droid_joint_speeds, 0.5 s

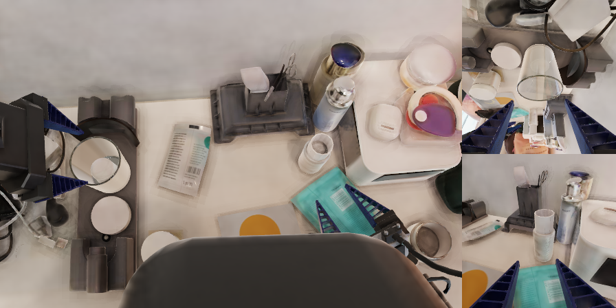R joints 119 -150 -34 -144 81 93 31, 248 -172 69, 88 43 -21, 44 -90 0, 54. L joints 77 117 82 -121 127 56 -36, 308 213 137, 5 -41 -91, 99 14 -1, 76. Camera 134 -5 741, 27 -1 -96, -3 -100 0

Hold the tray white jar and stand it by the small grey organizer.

[-0.04, -0.03, -0.01, 0.03, 0.02, -0.08, 0.03, 0.48, 0.00, 0.00, 0.00, 0.00, 0.00, 0.01, 0.01, 0.26]
